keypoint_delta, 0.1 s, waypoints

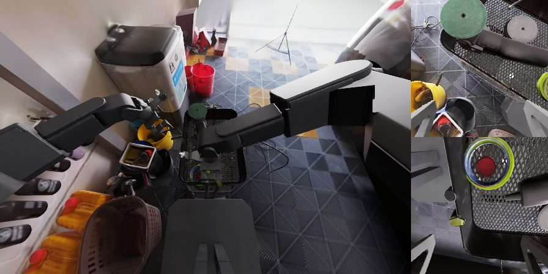R 22 493 154, 10 99 -11, 2 11 99, 99. L -174 442 338, 47 82 32, 54 1 -84, 99. Base. Camera 656, -1 87 50, 100 1 0

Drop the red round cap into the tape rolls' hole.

R504496503501501497501500506 L499501501504497494501499502 B500500500
